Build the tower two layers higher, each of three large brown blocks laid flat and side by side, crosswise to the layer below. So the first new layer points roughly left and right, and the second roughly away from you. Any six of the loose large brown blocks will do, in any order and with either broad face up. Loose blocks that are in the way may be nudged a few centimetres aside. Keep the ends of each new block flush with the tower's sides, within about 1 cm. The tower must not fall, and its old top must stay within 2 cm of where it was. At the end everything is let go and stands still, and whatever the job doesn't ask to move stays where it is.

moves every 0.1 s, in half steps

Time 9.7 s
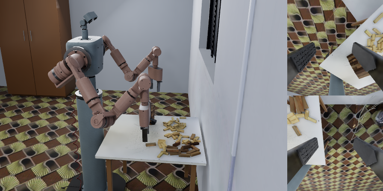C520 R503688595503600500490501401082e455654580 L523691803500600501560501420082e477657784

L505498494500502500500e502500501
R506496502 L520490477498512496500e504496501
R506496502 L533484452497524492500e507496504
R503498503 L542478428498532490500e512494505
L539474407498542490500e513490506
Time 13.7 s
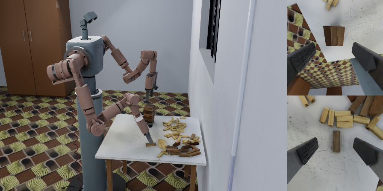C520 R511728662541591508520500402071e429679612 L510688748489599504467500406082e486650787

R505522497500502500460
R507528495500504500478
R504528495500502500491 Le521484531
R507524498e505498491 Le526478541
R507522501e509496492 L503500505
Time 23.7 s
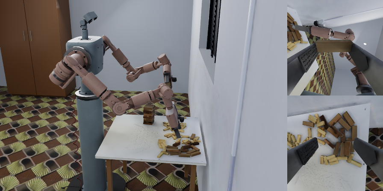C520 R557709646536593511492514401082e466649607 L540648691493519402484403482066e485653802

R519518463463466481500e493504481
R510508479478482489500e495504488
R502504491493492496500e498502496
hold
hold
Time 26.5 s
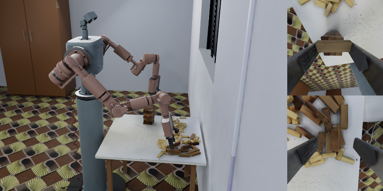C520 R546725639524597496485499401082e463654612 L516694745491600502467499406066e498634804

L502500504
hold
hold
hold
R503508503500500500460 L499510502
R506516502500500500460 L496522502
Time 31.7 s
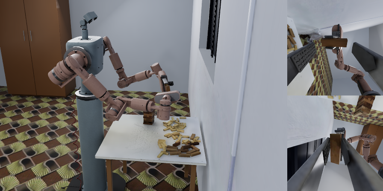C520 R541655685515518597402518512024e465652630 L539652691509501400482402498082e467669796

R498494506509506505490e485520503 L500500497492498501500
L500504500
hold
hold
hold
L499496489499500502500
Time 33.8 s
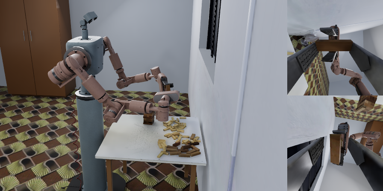C520 R541654686517515597402517514056e463655628 L539651684512493401484401505070e467669797

hold
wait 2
R500496494 L499496507
R498492487 L498492514
R497486479e500504476 L497488521
R497482473e501504472 L498486527e505500536
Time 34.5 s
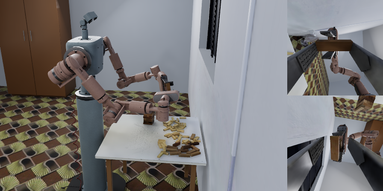C520 R540652683517515597402516514056e463655626 L539648687512493401484401505070e468669799

R497486473 L496486526e507498538
R497488476 L496490523
R499492486 L498496514
R500498497 L499500504
R500498500
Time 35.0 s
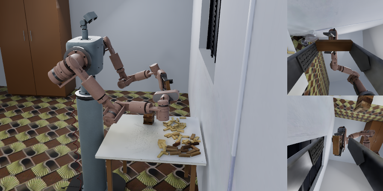C520 R539651679516516597402517514056e463655623 L539646691512493401483402505070e468669804

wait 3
R500506500497500497500e500500497
R503524503487498491500e499502492
R506548502473496482500e499504483
R508570499461496474500e495506475
R511590491452492467500e495508466
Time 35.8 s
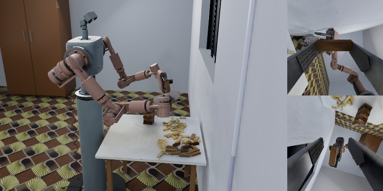C520 R541661679517533593406535505056e463656619 L538646691512493401483401505070e468669804

R510608482442486460500e494506458
R512622468433480455500e492506451
R509628453430472453500e491506447
R509630434427468450500e487506441
R507626424424460450500e483506440
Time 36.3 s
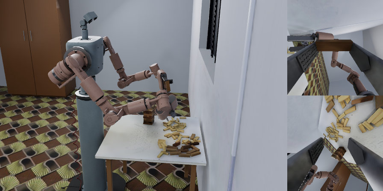C520 R543694668523574563435560453056e460658606 L538646691512493401483401505070e468669804

R504620413426454451500e484502439
R503608405427450456500e481500436
R499598404431448461500e483498437
R495584411435448468500e483496443
R494570415441450473500e483494446
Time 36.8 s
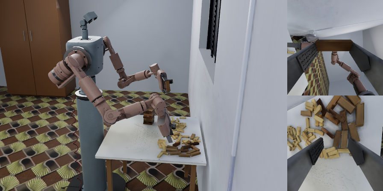C520 R543719645535591523491528404056e456658591 L538646691512493401483401505070e468669804

R491554428452454479500e485492453
R490542441462462486500e486494461
R491530458472472489500e490494472
R494518476484484494500e493496483
R498506490494494498500e500498494
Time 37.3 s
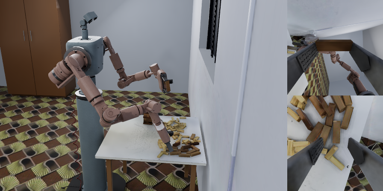C520 R541728634540591509519501402056e453656583 L538646691512493401483401505070e468669804

hold
hold
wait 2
L491504495503504500490e504496501
L465512483511514499490e514490502
L427526471523526498490e526482504
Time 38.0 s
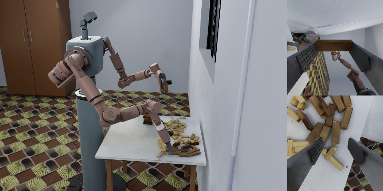C520 R542728634541591509520501402056e453656583 L533648688505499400485401500070e470668804

L399544470535536496490e537472506
L381570484548542497490e546462505
L380592510561542497490e552454508
L390612545572540493490e554448507
L415624583580534490490e554442507
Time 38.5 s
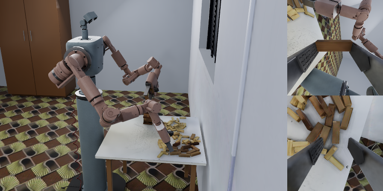C520 R542728634541591509520501402056e453656583 L503672692471549418477413456070e482657806

L450620618586522487490e552440508
L481606645587514482490e549438508
L513584662585506478490e546436505
L534558665579498476490e539442504
L549528654569494472490e533446505
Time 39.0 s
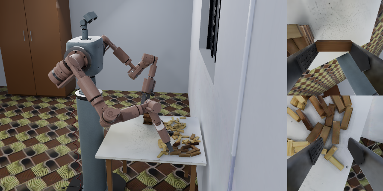C520 R542728634541591509520501402056e453656583 L502695731479595478465472411070e493643808

L549508630556492475490e526456504
L541494596540492479490e519466503
L525492556522496487490e510480504
L512496523510500495490e504492501
L505498504
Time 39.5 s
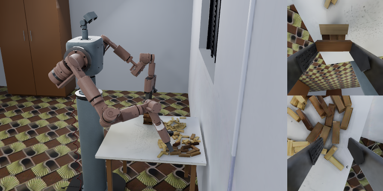C520 R542728634541591509520501402056e453656583 L509695748491600503467500406070e497637808

hold
hold
hold
hold
R504510501501502490478
R507522501503504481478
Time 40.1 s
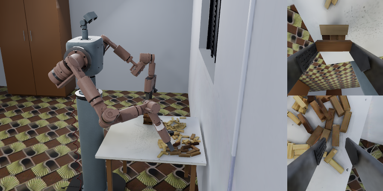C520 R543728634546588509518500402040e451658583 L509694748491600503467500406070e497637808

R500530500504504480491 Le485530484
R501530498504506477500 Le479538479
R504528501502502489500 L495510496
R506528502 L496518502
R511518502 L497522503e475542486
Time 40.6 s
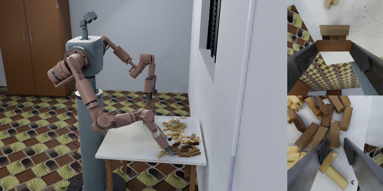C520 R544736634556583509517500401036e444663582 L509696748492600503467501406070e494641806

R510512504 L497524503e470548482
R506506502500500500478 L494524500
R502502501500500500478 L499524502
R500500500500500500491 L502518501
R500500500500500500493 L503512503e479530482
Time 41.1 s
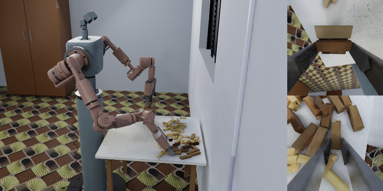C520 R545737634556583509517499401022e444663583 L510701748492600503466500406070e491646804

R500488500500500500493 L503506503e476532479
R500476500500500500493 L500506500
R500472500 L499504502499500502514
R500472500 L497502503500500500513
R500472506505504504490 L498500506500498500506e483520486
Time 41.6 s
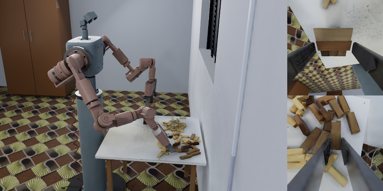C520 R545731635555583509516500401022e446662582 L510702748492600503466500406082e489649802

R499474507511508509490 L498500506e483522483
R499470513518514516490 L497494503
R498466517524518521490 L497486503
R499452526523518522490 L505472491493500499500
R498438536523520522490 L511462481484498500500
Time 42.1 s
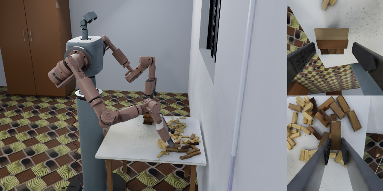C520 R544722639542589517499519402022e452657584 L510699746492600499467496406082e488650801

R499432541524518521490 L520460467473496498500
R497432543526518522490 L524460457466498497500
R496432541526518522490 L527460454463496497500
R497432540524518521490 L528462455463496497500
R497430543526518522490 L528462455463496497500
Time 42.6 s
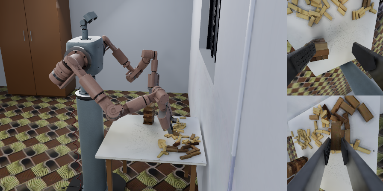C520 R543704650528591532476539411022e462650590 L517687733495594467467467411082e488651805

R496430541524518524490 L527464457463494497500
R496432541523518522490 L527464457463494497500
R496432541524518521490 L528464458463496497500
R497432543526518522490 L528466458463496497500
R496434541526518522490 L527468460464494498500
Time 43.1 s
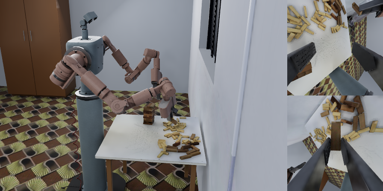C520 R542687660516586548451549428022e469644597 L524675719500577436467440427082e483656807

R495432543526518522490 L527468460464494498500
R496432541526518522490 L528468458463496497500
R496432541526518522490 L528470458463496497500
R496432541524516521490 L527472460464494498500
R496432541524516521490 L528470458464494498500
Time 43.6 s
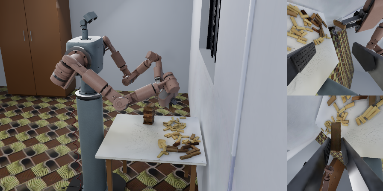C520 R540670671509576565430551450022e473639602 L531664706504550413465419452082e477662804

R496432541524518524490 L527472457463496500500
R494434540524518524490 L525472458463496500500e475520483
R494434540524518521490 L525474458464496498500e479518484
R497440537524518521490 L524480466464496498500
R497446534524518521490 L520482467463496500500
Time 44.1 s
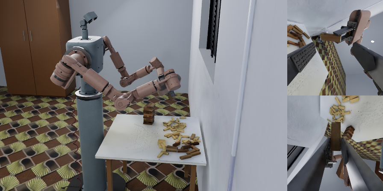C520 R540653681507561579412541476022e474638607 L538653693507516401463409483082e472666799

R496464523520514517490 L513492479472496502500
R497480513515508510490 L505502488480498501500e486510498
R500492506508504507490 L501510496490500499500e493506508
L499518504
L498516506
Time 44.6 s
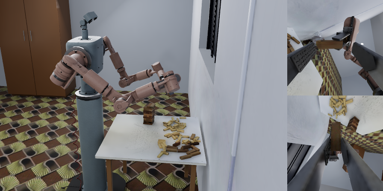C520 R539649684507554584408537484022e474640609 L540650690508502400463407495082e470667797

L498514506
L499514504
L499514504
L497508503
L499506502
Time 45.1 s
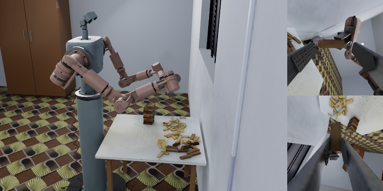C520 R539649684507554584408537484022e474640609 L540651691508503400463407495082e470668797

L500504500
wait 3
L499504492
L500508482
L498508477
L498508477500500503500e511494509
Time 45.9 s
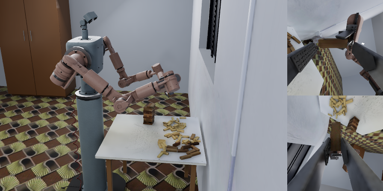C520 R539649684507554584408537484022e474640609 L539653687508503400463407495082e470667795

L501504477e517490514
L503504481
L502500489
L501498490
L501498490e513492509
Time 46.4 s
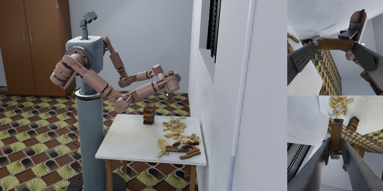C520 R539649684507554584408537484022e474640609 L539654683508503400465407494082e471667796

L501498493500502500479e514492512
L501502498500502500479
L503498500500500500491
L500498500500500500492
L500500500500500500492
hold
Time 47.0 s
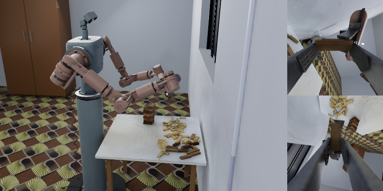C520 R539649684507555583408537484022e474640609 L539654683507503400465407495069e473666797

R500500500500500500536
R499500502500500500536
R500500500500500500515
hold
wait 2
R498496493 L501496508
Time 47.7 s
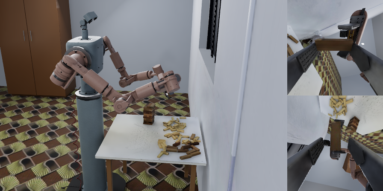C520 R539649684507554584408536484056e474640609 L539654683507503400465407495069e473666798

R498492487 L500492516
R499488480 L499486523
R498484477 L498484527
R500484479 L499486526e505498534
R499486480 L499488523e505498534
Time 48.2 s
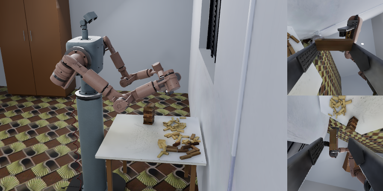C520 R538646679507554584408536484056e474638607 L539651689507503400465407495069e473666802

R499492489 L499496513
R501498496 L499500504
L500500500
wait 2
R503510500497500497500e498502499
R513542498488498492500e495506496
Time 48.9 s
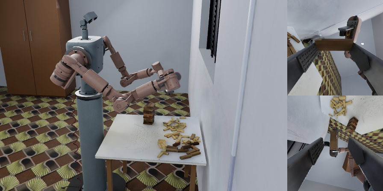C520 R539646678508555583409538483056e474638606 L539650690507503400465407494069e473665804

R525582493475496483500e495508493
R530620484462494477500e491512489
R535650469451490471500e489514485
R536670449444482467500e486516483
R536682425436474463500e486514480
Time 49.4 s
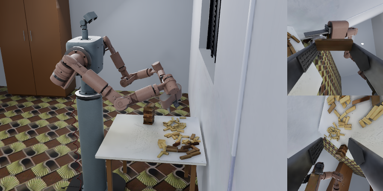C520 R548682670518581556426549454056e472641603 L539650690507503400465407494069e473665804

R533678404429466463500e486514477
R529660390428460464500e486514477
R527638386431456467500e486514477
R525618386433452471500e486512477
R519594395439454476500e487508478
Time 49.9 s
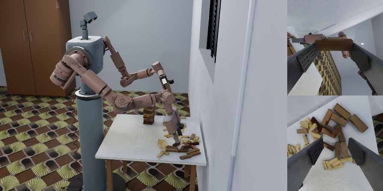C520 R556719642534593510468521408056e468644597 L539650690507503400465407494069e473665804

R517568414450460481500e490506481
R513544437462468489500e492504485
R506524463478482494500e495502493
R503508487493494496500e498502496
hold
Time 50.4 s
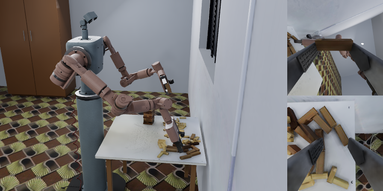C520 R558727630542591495488500401056e467645594 L539650690507503400465407494069e474665804

hold
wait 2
L491504498503502500490e500500500
L468512491509510502490e504496501
L438524486519520503490e513490503
L414540486529528504490e519484503
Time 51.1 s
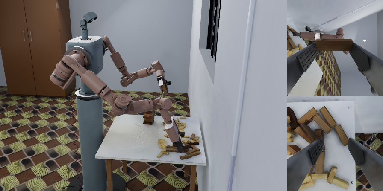C520 R558727630542591495488500401056e467645594 L530654688497513401466406489069e475664805

L398556496539532504490e523480504
L390574513546532505490e526476507
L392588536557530504490e529472506
L404598562565526504490e531468503
L424600588571522498490e531466503
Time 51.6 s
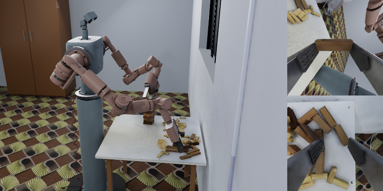C520 R558727630542591495488500401056e467645594 L503676697470557424465419453069e482657806

L448594611573514495490e531466503
L471582628574504490490e530466505
L493566637573498486490e527466505
L511548640568494482490e526466504
L523526629560490480490e521470503
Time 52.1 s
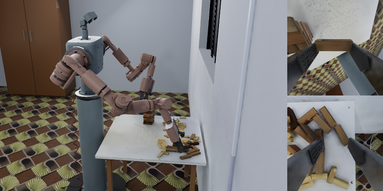C520 R558727630542591495488500401056e467645594 L498694731477594476462469413069e490649806

L528510617551488478490e517474502
L530500597541488480490e514478502
L523496571529492485490e510484501
L514494539516496490490e507490501
L505496515507498495490e503494500
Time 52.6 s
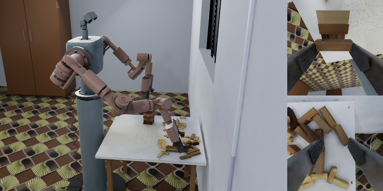C520 R558727630542591495488500401056e467645594 L503694750491600502467499406069e492644807

hold
hold
hold
hold
R505506494500484500481
R512512489499470502481
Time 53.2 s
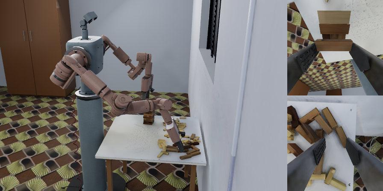C520 R559728630542591498497499400043e466645593 L503694750491600503467500406069e492644807

R514516483500470500492
R514514483502470501500 Le484522481
R513514482502470501500 Le483528477
R514514483503470500500 L495502496
R514514483500470500500
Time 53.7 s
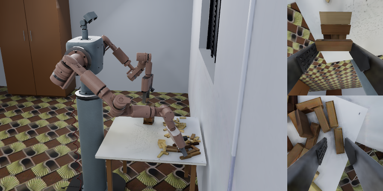C520 R562733626540591511529499404039e466644590 L504694751492600503467501406069e491647804

R514514483502472501500
R514516493503484500500 Le486518483
R511518502 Le486518483
R508518507
R506514505
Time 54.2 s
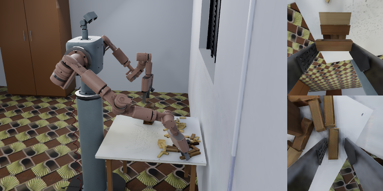C520 R565737624538591516538500408039e468643593 L504694750492600503467500406069e490649803

R503506503500500500475 L500510500
R500502503500500500475 L497520500
R499500502500500500490 L496526502
R499500502500500500493 L496526502503500500490e479526490
R500490500500500500493 L497524500e478528486
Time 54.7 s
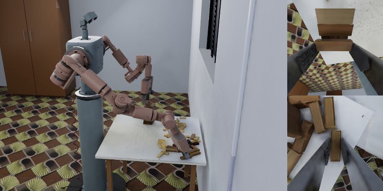C520 R566737625539591516538500408022e468642594 L503699750493600504467501406069e487652803

R500478500500500500493 L497526497
R500472500 L502518501
R500472500 L504512501
R499472504505506504490 L506506500
R496474507510510506490 L503504500e486514485
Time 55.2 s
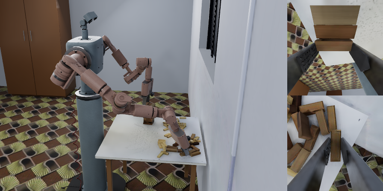C520 R565731625537591517535503407021e468641591 L504702750492600504467501406069e486654802

R497474513519516509490 L500502500500500500514e485516484
R495476515525522511504 L498502499500500500514
R494476516526524512500 L500500500500500500506
R491478516525524514490
R491474519527524515490 L500492500
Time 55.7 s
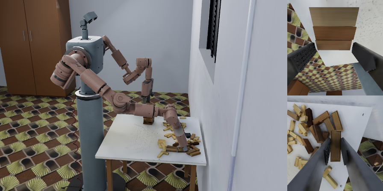C520 R563725630532590530514527405021e469640590 L504702750492600504467501406082e484655801

R492470522527524515504 L500484500
R488458532525524517500 L508472488492500501500
R485446542525522517490 L515462476483500498500
R483440544525522517490 L526458461472502499500
R482440542525522517490 L532458451463502500500
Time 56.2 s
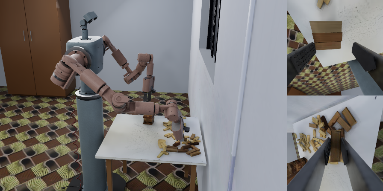C520 R559712640526586545486549414021e469639588 L507695744492599489466487407082e485654801

R480442544525520517490 L535458448462500498500
R482442545525520517490 L535460448462500498500
R480444544525522517490 L535460448460500500500
R480442544525520517490 L535460448462500501500
R480444544524520518490 L535460448462500501500
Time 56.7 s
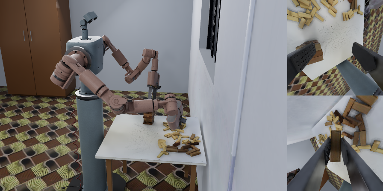C520 R555696652524577559460563434021e467640586 L516683730492589454464455418082e485655805

R480444544525520519490 L533460449460500500500
R480442544525518519490 L533460449460500500500
R480442544525518519490 L533460449462500501500
R480442544524518521490 L532460448462500501500
R480444544524518521504 L533460447462500501500
